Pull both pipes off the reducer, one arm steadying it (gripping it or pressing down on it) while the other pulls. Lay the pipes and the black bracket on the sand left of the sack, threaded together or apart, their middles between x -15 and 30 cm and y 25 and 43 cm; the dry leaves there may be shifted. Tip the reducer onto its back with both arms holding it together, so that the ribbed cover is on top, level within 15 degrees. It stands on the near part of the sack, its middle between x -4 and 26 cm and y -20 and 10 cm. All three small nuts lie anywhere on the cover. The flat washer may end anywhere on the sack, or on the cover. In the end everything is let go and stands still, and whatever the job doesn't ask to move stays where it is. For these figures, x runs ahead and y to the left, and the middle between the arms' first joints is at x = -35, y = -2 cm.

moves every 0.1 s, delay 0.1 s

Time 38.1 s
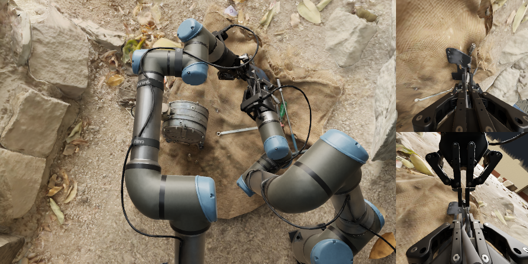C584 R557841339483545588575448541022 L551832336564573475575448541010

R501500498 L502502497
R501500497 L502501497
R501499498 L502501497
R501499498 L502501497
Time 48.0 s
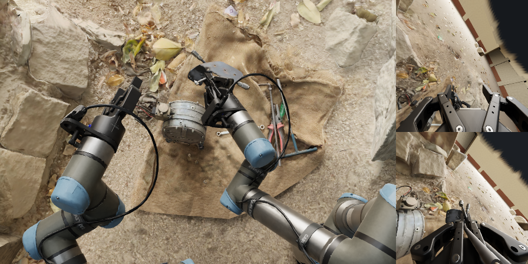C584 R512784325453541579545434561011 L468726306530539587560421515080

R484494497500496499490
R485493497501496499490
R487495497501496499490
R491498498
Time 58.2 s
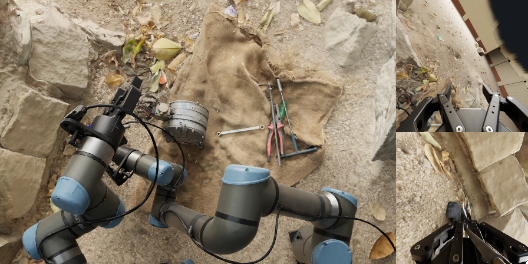C584 R415845276418547531474419553011 L468726306530539587560421515080

R501504502
R502504501
R501503501
R501503501
R501503501
R501503500
R501503500
R501502500
R501502500
hold
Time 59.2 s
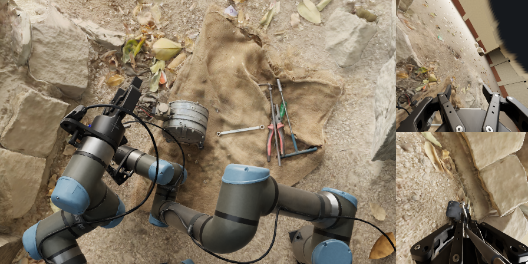C584 R415846277418547531474419553011 L468726306530539587560421515080

hold
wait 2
R500500500500500500514
R500499500500500500513
R501498499500500500526
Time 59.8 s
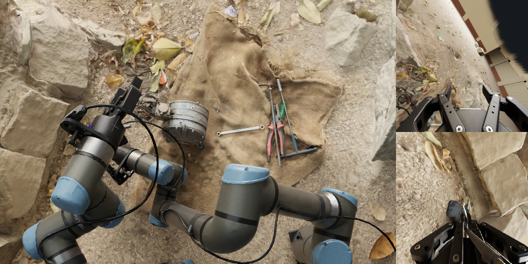C584 R415846277418548531474420553015 L468726306530539587560421515080

R501497499500500500519
R503495499500500500521
R504492498500500501510
R508490496500500501509
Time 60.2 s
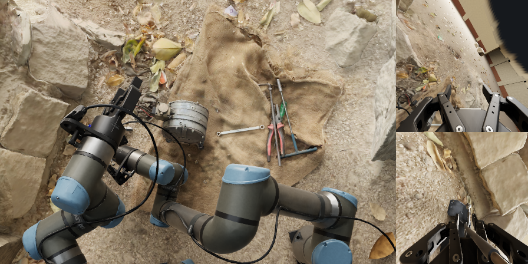C584 R416847276418549531473420553041 L468726306530539587560421515080

R511488495
R512487494
R509489496
R517484493
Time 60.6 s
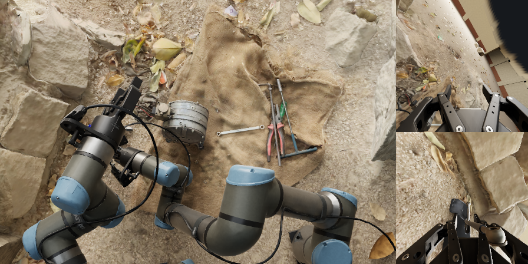C584 R421844275418548531473420553046 L468726306530539587560421515080

R526478490
R539469485
R543466483
R547464484498505502500
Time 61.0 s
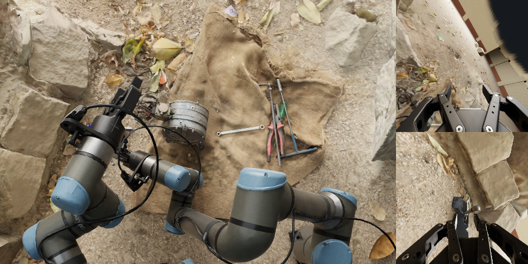C584 R431838271418549531473420553046 L468726306530539587560421515080

R547464486496509503500
R548464489493513505500
R548465490493514506500
R530476494495509504500
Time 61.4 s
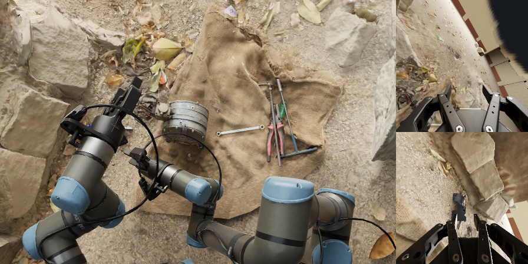C584 R449826266421548538482422560046 L468726306530539587560421515080

R512487497498504502500
R499496500
R499496500
R499496500
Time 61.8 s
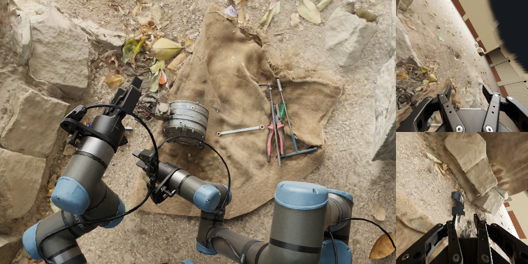C584 R455822265422548541487424564046 L468726306530539587560421515080

R499496500
R499497500
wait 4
R502501500
R506503500498502500500
R512508500495506500500
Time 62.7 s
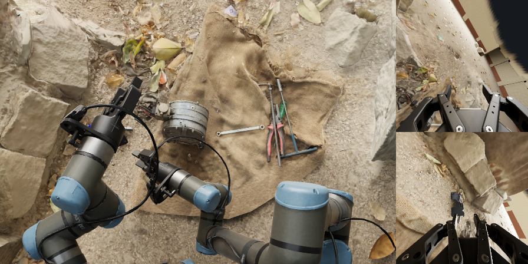C584 R455822265422547541488424564046 L468726306530539587560421515080

R518512500491510500500
R523516499489512500500
R529517499488514501500
R534519499487517501500
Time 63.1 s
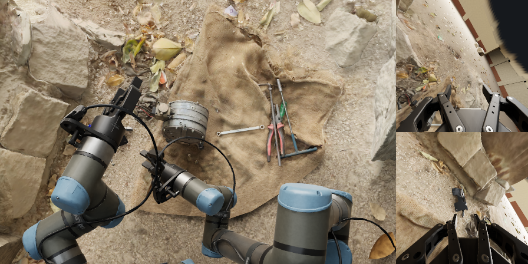C584 R461826265427551545497432573046 L468726306530539587560421515080

R539520500487519502500
R542520500487521502500
R545520501488522503500
R547518501488522503500
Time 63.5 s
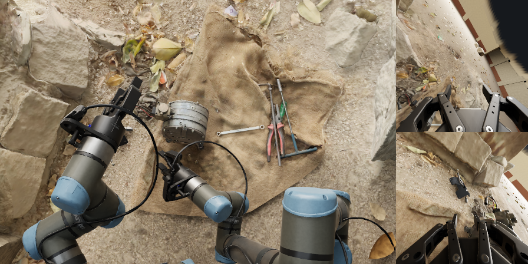C584 R475832265437557553517444581046 L468726306530539587560421515080

R549516502489522504500
R549514503491522505500
R548512503493522506500
R545510504495521506500
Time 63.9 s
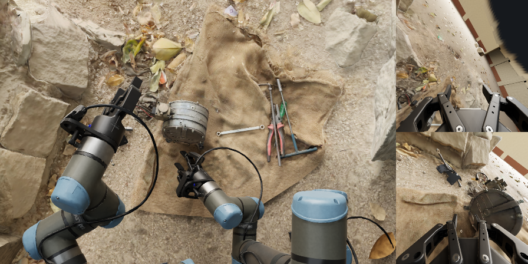C584 R493838266450561561543457579046 L468726306530539587560421515080

R542507504495519506500
R538506504497516506500
R534505504498514505500
R528504503499511504500
